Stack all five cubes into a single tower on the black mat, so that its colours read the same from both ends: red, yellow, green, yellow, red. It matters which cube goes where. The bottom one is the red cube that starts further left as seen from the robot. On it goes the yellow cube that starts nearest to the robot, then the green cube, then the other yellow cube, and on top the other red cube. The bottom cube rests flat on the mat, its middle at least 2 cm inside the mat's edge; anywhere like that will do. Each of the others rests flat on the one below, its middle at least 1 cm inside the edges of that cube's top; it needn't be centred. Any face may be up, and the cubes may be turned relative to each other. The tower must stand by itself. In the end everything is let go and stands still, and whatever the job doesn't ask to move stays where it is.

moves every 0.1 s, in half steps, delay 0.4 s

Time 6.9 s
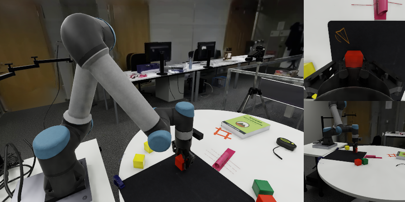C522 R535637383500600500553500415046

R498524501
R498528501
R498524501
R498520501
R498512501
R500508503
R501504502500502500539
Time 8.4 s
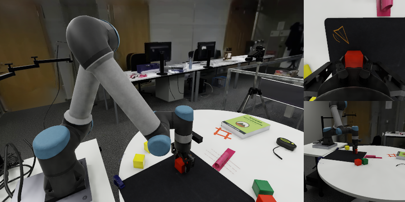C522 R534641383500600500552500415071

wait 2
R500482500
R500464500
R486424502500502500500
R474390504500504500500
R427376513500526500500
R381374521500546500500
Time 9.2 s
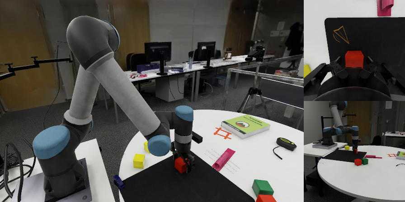C522 R534641384500600500552500415085

R335396528500570500500
R302420533500588500500
R287452535500596500500
R282478537500598500500
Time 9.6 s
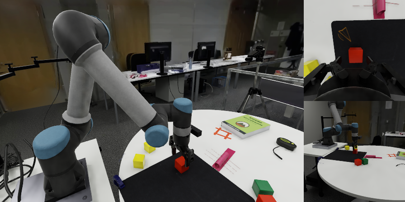C522 R531631384500600500549500413085

R302504533500584500500
R325524529500570500500
R369536520500548500500
R410542514499530498500
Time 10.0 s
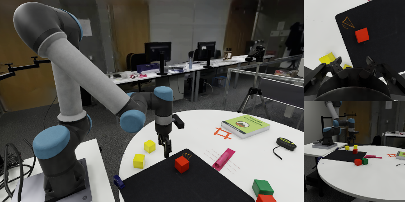C522 R509620388500600500518500402085

R444532508499516498500
R470522505499508498500
R483512502
R490504501
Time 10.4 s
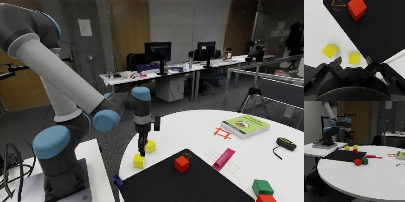C522 R488622392499600500487500401085

R494502500
hold
hold
hold
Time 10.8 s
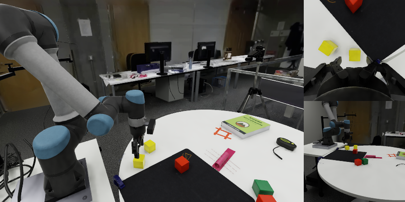C522 R483625392500600500482500402085

hold
hold
hold
hold
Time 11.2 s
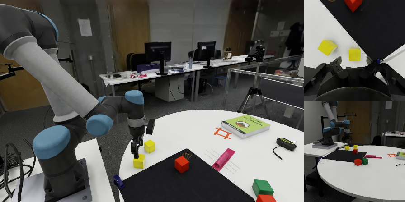C522 R483625392500600500482500402085

R500516500
R500534500
R497558500500502500500
R497580500
R497584500
R497582500
R497568500
R497554500
R497538500
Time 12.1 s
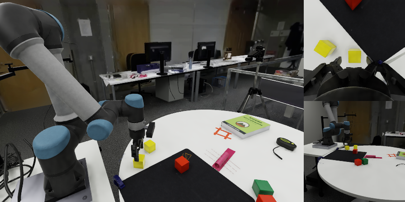C522 R483631392501600500482500402085

R497526500
R497514500501502502460
R497506500501502502460
R497502500501502502460
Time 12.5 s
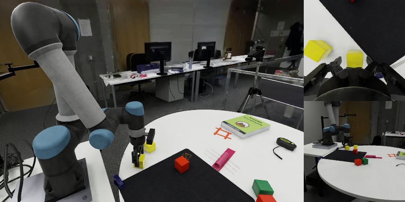C522 R483639392501600500481500402085

hold
R497502500501500502460
R499502498501500502460
R499502498501500502460
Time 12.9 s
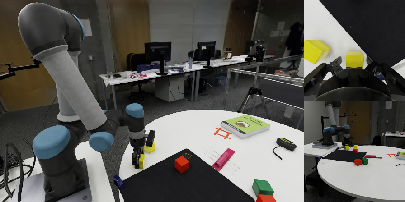C522 R483641392501600500481500402080

R499502498500500500460
R497502500500500500460
hold
hold
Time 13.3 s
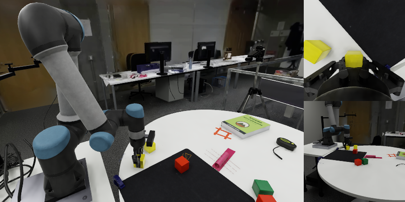C522 R483641392500600500481500402047

hold
hold
R500484500
R500468500
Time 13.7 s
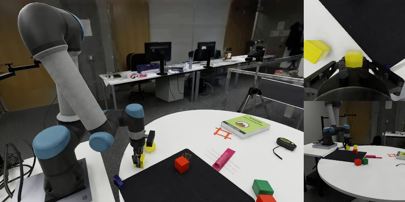C522 R483641392501600500481500402047

R529436494498492501490
R559408489500482500490
R606394483500460500490
R645388476500438500490
R678398471500420500490
R698410467500406500490
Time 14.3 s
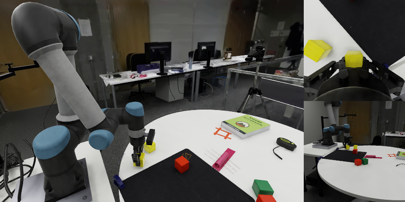C522 R483638392500600500482500402047

R707434465500404500490
R710454465500406500490
R687486469500424500490
R662512471500442500490
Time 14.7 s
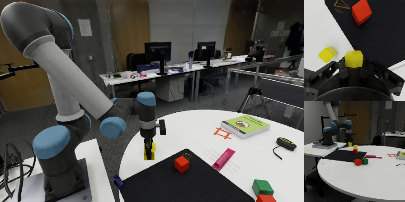C522 R499625390500600500504500400047

R615532480500462500490
R576542487500478500490
R543536492500488500490
R525526495
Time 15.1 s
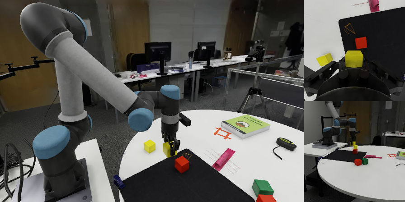C522 R523619386500600500541500409047

R513516497
R509508498
R506506498
R506504498
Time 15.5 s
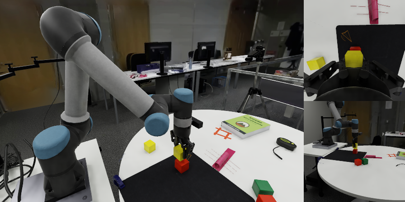C522 R533623384500600500552500414047

R504502499
R504502499
hold
hold
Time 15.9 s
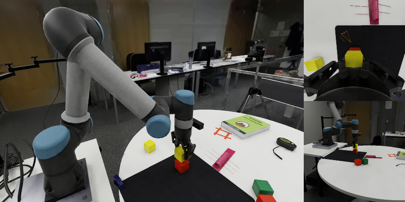C522 R534624384500600500552500415047

hold
hold
hold
R497508500
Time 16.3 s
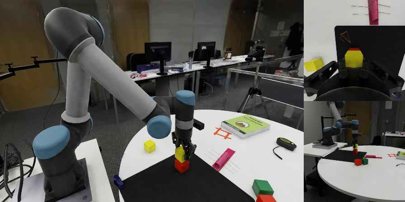C522 R535624384500600500552500415047

R497516500
R497522500
R496526501
R496524501
R496520501
R496516501
R494512500
R494508500500500503538
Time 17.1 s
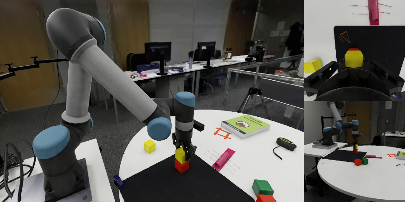C522 R535626384501600500552500415047

R494504500500500503538
R494504500500500503538
R496502501500500503538
R496502501498500501537
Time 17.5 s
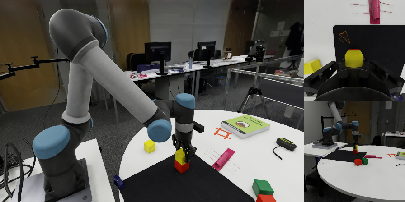C522 R535628384501600500552500415047

R497502500500500500521
R500500500500500500506
hold
hold
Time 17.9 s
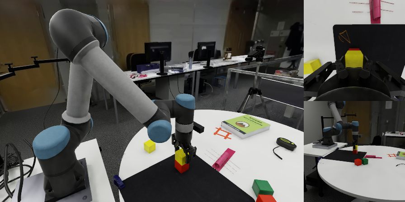C522 R535628384500600500552500415071

R498484501
R500468500
R506428498
R515390495
R550372478500488497500
R582362464500478497500
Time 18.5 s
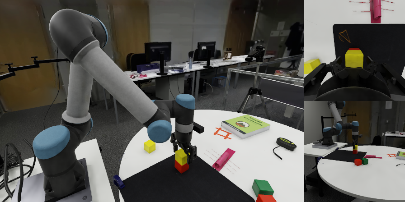C522 R534628384499600500552500415085

R625384443500462497500
R656410430500452497500
R678444419500442500500
R691474413500434500500
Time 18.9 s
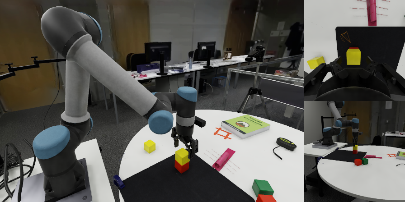C522 R536618383499600500554501416085

R696502409500430500500
R697522407500426500500
R697540407500426500500
R694554407500426500500
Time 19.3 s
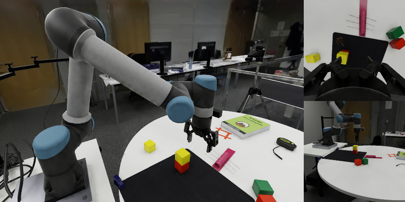C522 R553607376500600500568500427085

R685564412500434500500
R677574414500440500500
R653576427500452500500
R630576436500462500500
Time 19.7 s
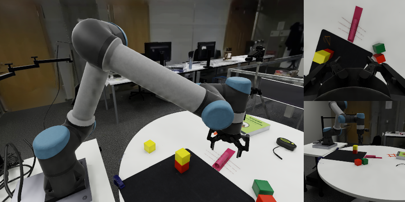C522 R577609365500600500587500450085

R594568453500474500500
R565558465500484500500
R540540479500492500500
R522526486
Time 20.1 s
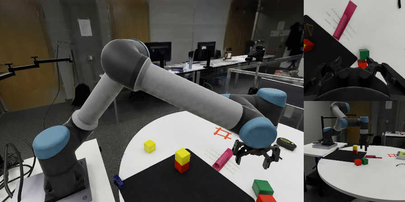C522 R598617355499600500597500474085

R512514492
R506506495
R503502495
R502500496
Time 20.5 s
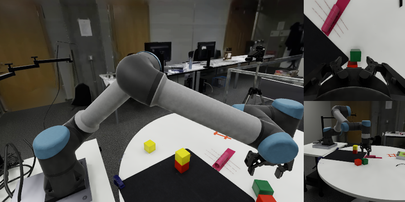C522 R607624351499600500598501482085

R502500496
hold
hold
hold
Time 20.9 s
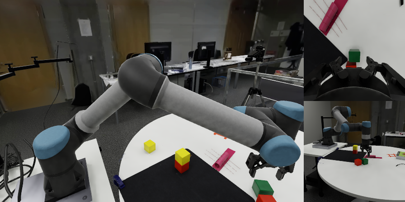C522 R608625351499600500599501483085

hold
hold
R497516497
R495532494
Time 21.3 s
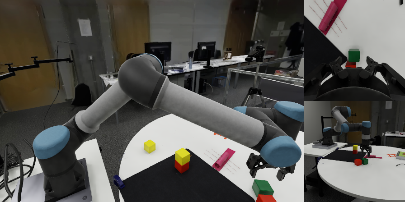C522 R608625350499600500598500483085

R495556491
R495578491502502499500
R495584494
R496582495
R496570498
R497556500
R497540503
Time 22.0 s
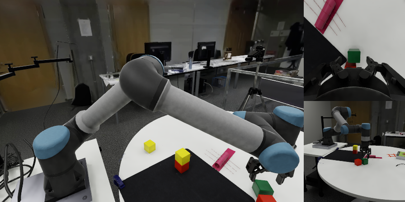C522 R608631349500600500598500483085

R497528503
R497514503500500500460
R497504503500500500460
R497500503500500500460
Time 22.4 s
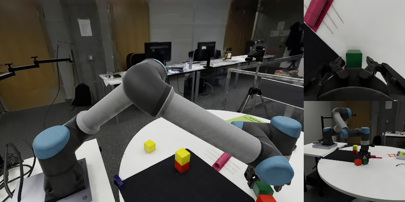C522 R608639349500600500598500482085

hold
R497500503500500500460
R498500501500500500460
R498500501500500500460
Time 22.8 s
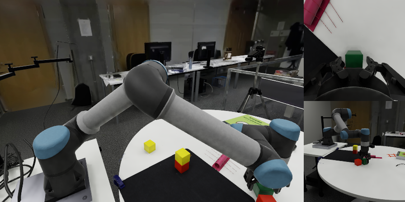C522 R608641349500600500598500482080

R498500501500500500460
R497482503500500500460
R495466504
R466434516500506500490
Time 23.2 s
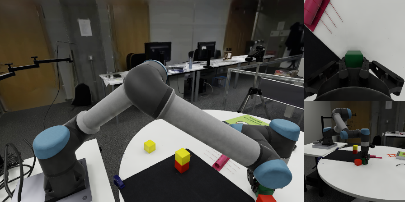C522 R608641349500600500598500482046

R438404529500512500490
R398388550500528500490
R364380566500540500490
R339386580500554500490
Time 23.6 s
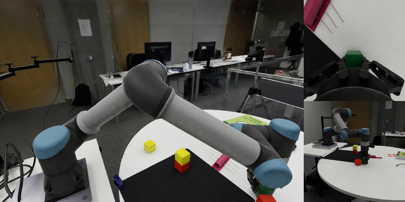C522 R607640349500600500598500482046

R322392587499564498490
R313402592499572498490
R307410594499578498490
R301418597499580498490
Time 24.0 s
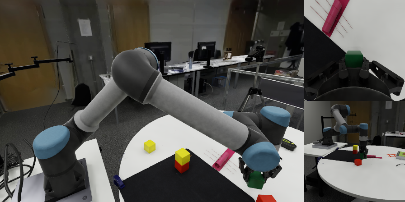C522 R597628353500600501596500473046

R298426597500580500490
R300440595500572500490
R303450595500566500490
R323474586499552498490
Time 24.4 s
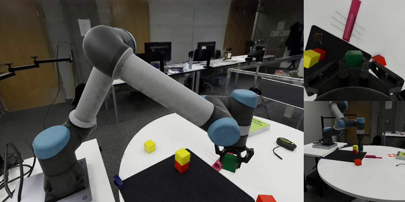C522 R575617364500600500584500446046

R344492576500540497490
R387512555500524497490
R425526538500514497490
R456522522502508499490
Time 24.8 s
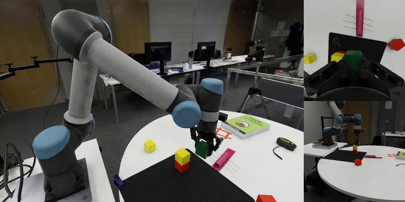C522 R552609375499600500564501423046

R478516514
R488508508
R494502505
R497498505
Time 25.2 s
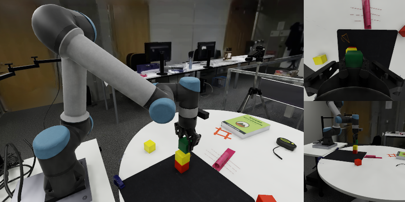C522 R537610382500600500553500415046

R498498504
R500496503
R500496503
hold
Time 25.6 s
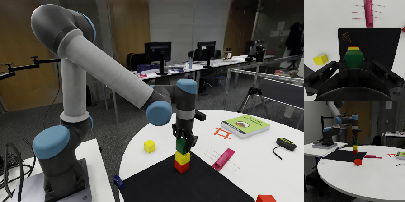C522 R535612383500600501552501415046

hold
hold
hold
hold
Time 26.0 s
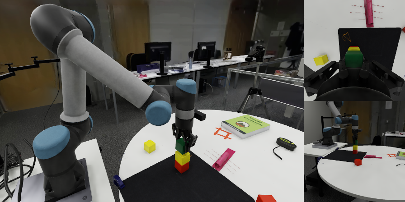C522 R534612383500600501552501415046

R500510500497498500490
R501518502
R501524502
R500528500
R500526500
R499524498
R499518498
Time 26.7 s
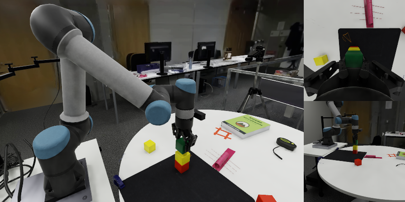C522 R535612384501600500552500415046

R499514498
R499510498501500502539
R499508498500500503539
R499506498501500502539
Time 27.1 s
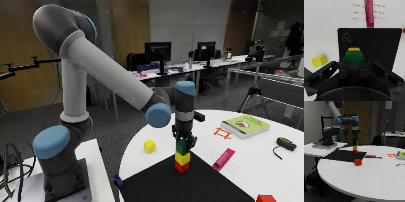C522 R535614384501600500553499415046

R499504498501500502539
R500502500500500500537
R502500499500500500522
R500500500500500500506
